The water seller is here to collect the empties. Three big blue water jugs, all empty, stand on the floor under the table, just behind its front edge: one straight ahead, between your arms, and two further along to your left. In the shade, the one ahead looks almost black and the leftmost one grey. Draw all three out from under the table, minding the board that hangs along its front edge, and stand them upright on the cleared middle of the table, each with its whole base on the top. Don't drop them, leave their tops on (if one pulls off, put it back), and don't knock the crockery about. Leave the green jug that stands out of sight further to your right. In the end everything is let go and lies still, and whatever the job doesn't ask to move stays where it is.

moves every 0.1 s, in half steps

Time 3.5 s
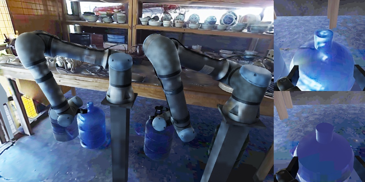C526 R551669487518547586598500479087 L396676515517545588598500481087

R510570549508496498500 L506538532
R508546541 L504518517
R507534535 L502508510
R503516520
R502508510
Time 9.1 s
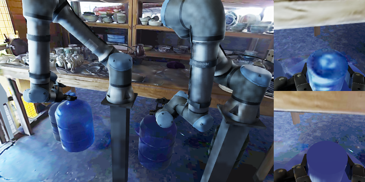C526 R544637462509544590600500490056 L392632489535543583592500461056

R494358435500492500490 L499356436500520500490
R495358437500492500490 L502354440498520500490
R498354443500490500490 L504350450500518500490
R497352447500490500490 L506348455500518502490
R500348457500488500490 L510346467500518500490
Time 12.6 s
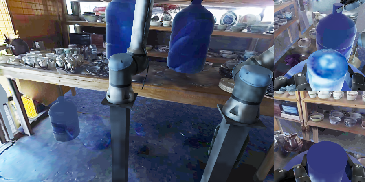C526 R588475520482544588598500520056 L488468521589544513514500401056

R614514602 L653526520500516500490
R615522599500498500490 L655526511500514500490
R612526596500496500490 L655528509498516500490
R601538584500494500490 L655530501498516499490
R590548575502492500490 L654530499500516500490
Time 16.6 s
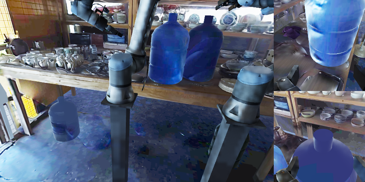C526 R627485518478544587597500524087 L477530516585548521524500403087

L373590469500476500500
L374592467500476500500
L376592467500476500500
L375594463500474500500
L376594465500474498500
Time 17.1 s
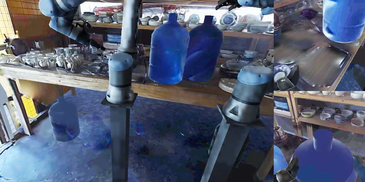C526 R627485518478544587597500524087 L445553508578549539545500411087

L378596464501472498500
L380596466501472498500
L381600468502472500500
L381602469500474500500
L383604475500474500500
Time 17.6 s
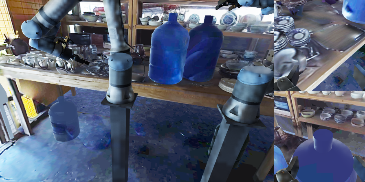C526 R627485518478544587597500524087 L418576500568548555563500422087

L383606477500474500500
L385610485500474500500
L386612489500474500500
L388614499500474498500
L387614503501474498500
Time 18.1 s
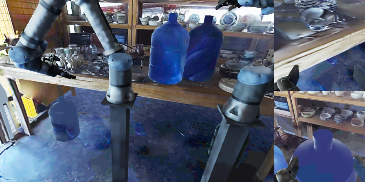C526 R627485518478544587597500524087 L392601497555548568577500437087

L386614514502474500500
L387612519502476500500
L388612530500476500500
L389612535500478498500
L391610543500478500500
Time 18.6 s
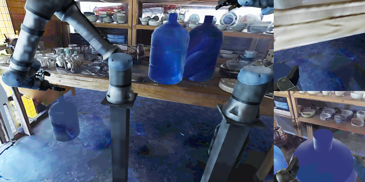C526 R627485518478544587597500524087 L366626503541548577588500453087

L392608547502478500500
L396608554502478500500
L397608560503480497500
L399606566501482498500
L399606568504482499500
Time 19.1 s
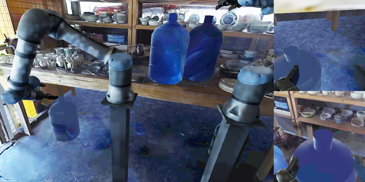C526 R627485518478544587597500524087 L342650516529547584595500468087

L406606569504482499500
L412606569504482499500
L428596569503486497500
L443590568504488499500
L466574562502492500500
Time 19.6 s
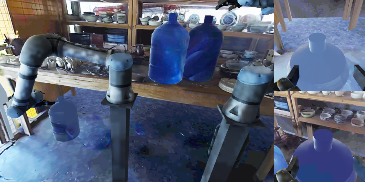C526 R627485518478544587597500524087 L324672531518544588598501479087

L481566558
L497546546
L501536537
L505518519
L502510510
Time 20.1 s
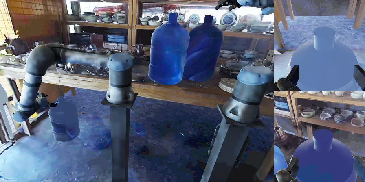C526 R627485518478544587597500524087 L322680540517544588598501481087

L502504501
L502504501
L502502501
L502502501
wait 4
L504504516
L508506533
L513512563
L517514578
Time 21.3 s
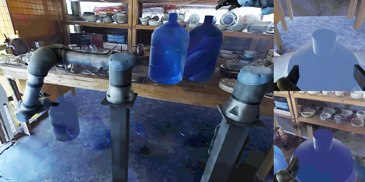C526 R627485518478544587597500524087 L324682547517544588598500480087

L519516592
L521516592
L516514583
L515514568
L510508549502498500460
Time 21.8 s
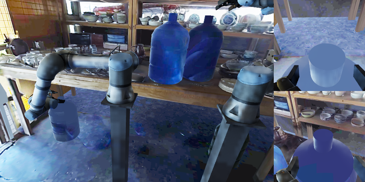C526 R627485518478544587597500524087 L328686565517544588598500480086

L509506535502498500460
L504502517500500500460
L502502508500500500460
L500502500500500500460
L500500500500500500460
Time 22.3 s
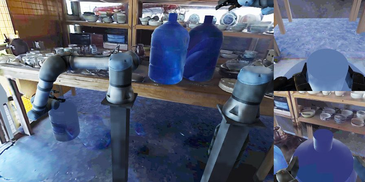C526 R627485518478544587597500524087 L329686569517543588598500481057

L500494500500500500460
L500490500
L500480500
L496472501
L494474501
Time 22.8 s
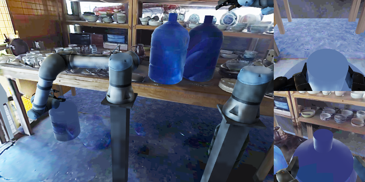C526 R627485518478544587597500524087 L330684569517544588598500481057

L494484501
L496490501
L494490501
L494490501
L494492501
L496492501
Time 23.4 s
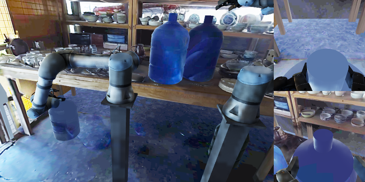C526 R627485518478544587597500524087 L329683569517544588598500481057

L496494501
L498496500
hold
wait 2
L497500480
L495500462
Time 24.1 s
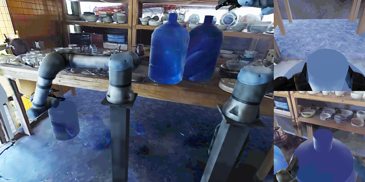C526 R627485518478544587597500524087 L329682567517543588598500481057

L491500430
L491496414
L496488384500502500490
L500480366500504500490
L510462355498506500490
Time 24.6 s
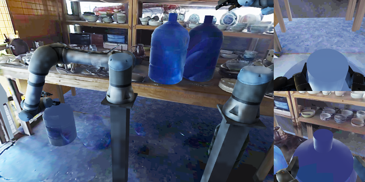C526 R627485518478544587597500524087 L328680544518543588598500480057

L516448356498508500490
L526420370500510500490
L526404380500510500490
L531384400500510500490
L530378406500512500490
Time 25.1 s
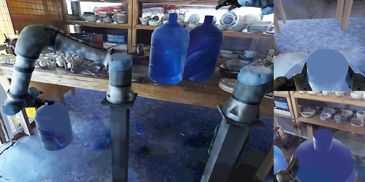C526 R627485518478544587597500524087 L333660516525544586596500473057

L533370418500512500490
L534368420500512500490
L537366423500512500490
L538368421500514500490
L541368422500514500490
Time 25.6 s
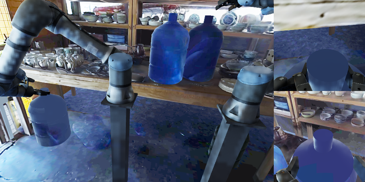C526 R627485518478544587597500524087 L340633500532543584593501464057

L543368424500512498490
L544366427500512500490
L547366431500512500490
L549364439500514500490
L551362446500512498490
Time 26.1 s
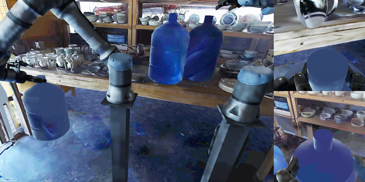C526 R627485518478544587597500524087 L351599483541544580589500454057

L553358456500514498490
L553356462500512500490
L557354472500514500490
L556354476500512500490
L558354484500512500490
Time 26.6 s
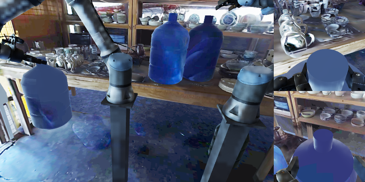C526 R627485518478544587597500524087 L363566476549543576584500446057

L558354486500512500490
L561354489500512500490
L561354489500512500490
L564356492500510500490
L564356492500510500490
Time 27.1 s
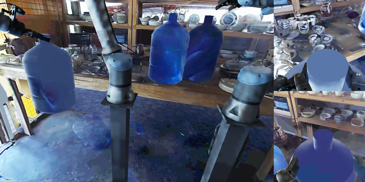C526 R627485518478544587597500524087 L377533474555544571579501439057

L567356496500510500490
L567356498500510500490
L571358503500508500490
L574360507500508498490
L580364513500510498490
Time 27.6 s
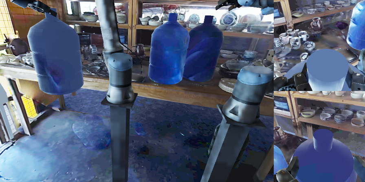C526 R627485518478544587597500524087 L392501474559544568575500434057

L581366519500510500490
L587372528500510500490
L589374536500510500490
L597386550500512498490
L598394562500512500490
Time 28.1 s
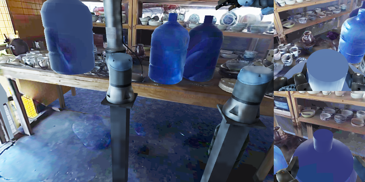C526 R627485518478544587597500524087 L412472482565544563569501428057

L604416579500514500490
L604428590500514500490
L606450604500514498490
L605460608500514498490
L606476614500514498490
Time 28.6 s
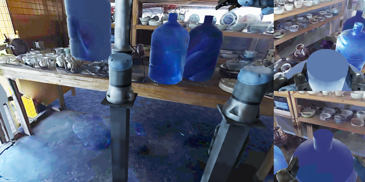C526 R627485518478544587597500524087 L436459505571544555561501421057

L606480614500514498490
L607486616500514500490
L606486614500514500490
L611486609500514500490
L613484606500514498490
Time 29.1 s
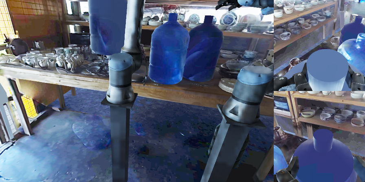C526 R627485518478544587597500524087 L458456528575544548554501416056

L616486603500516498490
L618488603500516498490
L617500601498516500490
L619508600498516500490
L612540594498516499490
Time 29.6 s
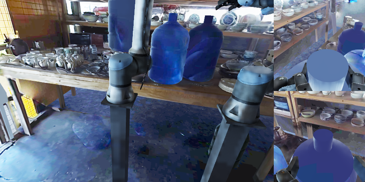C526 R627485518478544587597500524087 L487454553581545538542501409056

L604566590500518498490
L582602575500516498490
L567618564500516500490
L543628541498510499490
L530624532498508500490
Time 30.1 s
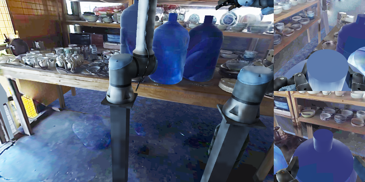C526 R627485518478544587597500524087 L503477568585544528531501405056

L514610517
L509596512500504500490
L503580503
L502566501
L500548502
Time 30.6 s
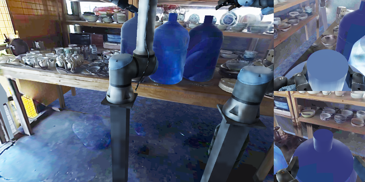C526 R627485518478544587597500524087 L505496570586544527530500404056

L500534502
L500518500
L500510500
L500504498
L500504500
L500504500
L500504500
L498504500
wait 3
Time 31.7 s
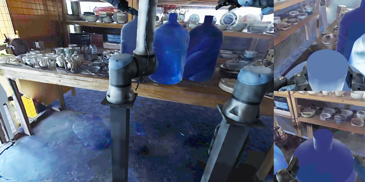C526 R627485518478544587597500524087 L505499570586544527530501404056

L500502500498500500531
L500502500498500500531
L500502500500500500531
L500500500500500500522
L487494497500500500510
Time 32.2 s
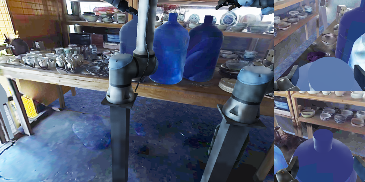C526 R627485518478544587597500524087 L505499570586544527529500404087

L473488492
L451476485
L437468480
L422460476
L416458475
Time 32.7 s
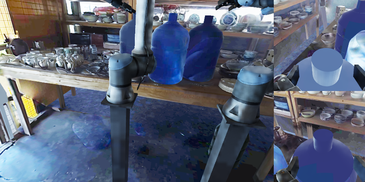C526 R627485518478544587597500524087 L493493566586544526529500404087

L422460476
L433466479
L451476485
L460480489
L480490495
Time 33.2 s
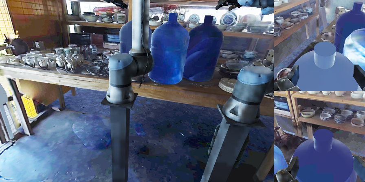C526 R627485518478544587597500524087 L480487562586544527529500404087

L491494498
hold
hold
hold
hold
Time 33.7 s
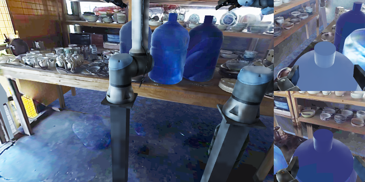C526 R627485518478544587597500524087 L479486562586544527529500404087

hold
hold
hold
hold
hold
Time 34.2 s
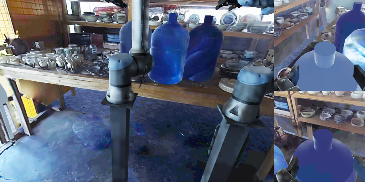C526 R627485518478544587597500524087 L479486562586544527529500404087

hold
hold
hold
hold
hold
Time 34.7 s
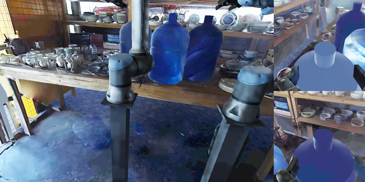C526 R627485518478544587597500524087 L479486562586544527529500404087

done
